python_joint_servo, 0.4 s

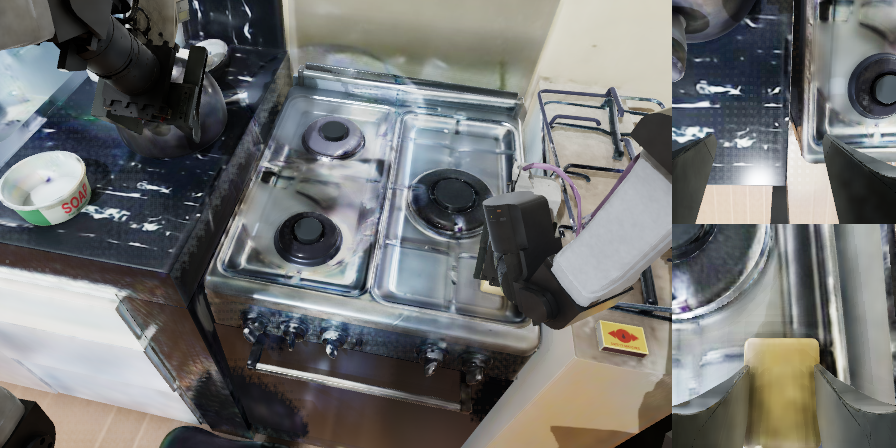R joints 25 112 28 43 31 23, 351 -230 -52, 80 -20 -57, -22 -97 3, 43. L joints -8 98 83 -41 1 2, 414 252 149, 55 -9 -83, -17 -99 -1, 79. Camera -80 8 548, 64 3 -77, 3 -100 -1
right.servo_j([0.435, 1.959, 0.489, 0.745, 0.540, 0.395])
right.gripper.move(0.043)
left.servo_j([-0.136, 1.717, 1.450, -0.710, 0.016, 0.034])
left.gripper.move(0.079)

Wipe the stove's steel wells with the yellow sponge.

right.servo_j([0.582, 1.998, 0.616, 0.582, 0.620, 0.489])
right.gripper.move(0.031)
